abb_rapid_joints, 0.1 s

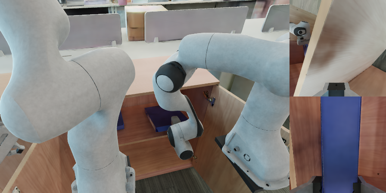R joints 39 98 -8 -97 -136 102 149, 430 -171 102, 95 -14 -29, 29 0 96, 34. L joints 39 43 24 -129 -57 118 -46, 223 561 375, 26 -62 -74, -28 69 -67, 0. Camera -304 201 941, 78 -20 -59, -24 -97 0
T_ROB_R: MoveAbsJ [39.3,97.6,-7.9,-97.5,-136.3,101.7,149.0], vmax, fine, tool0;
T_ROB_R: g_MoveTo 34.4;
T_ROB_L: MoveAbsJ [38.6,42.6,23.8,-128.5,-56.8,118.4,-45.7], vmax, fine, tool0;
T_ROB_L: g_MoveTo 0.0;

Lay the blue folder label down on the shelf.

T_ROB_R: MoveAbsJ [38.2,97.2,-7.9,-95.8,-137.9,101.8,148.1], vmax, fine, tool0;
T_ROB_R: g_MoveTo 0.0;
T_ROB_L: MoveAbsJ [38.9,42.6,23.8,-129.2,-55.0,118.9,-43.9], vmax, fine, tool0;
